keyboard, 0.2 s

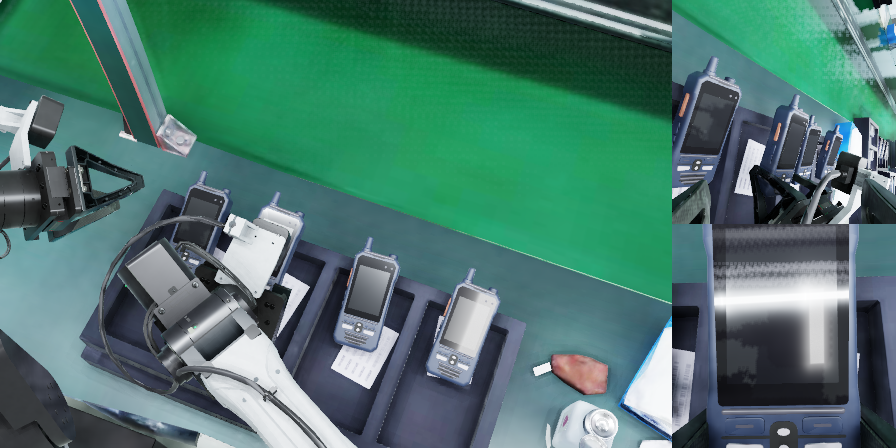R -94 845 304, 20 79 59, 93 4 -36, 54. L -233 723 365, 80 51 33, 56 -82 -8, 74. Camera 949, 0 91 41, 100 0 0

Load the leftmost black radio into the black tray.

R> x20 L> s1
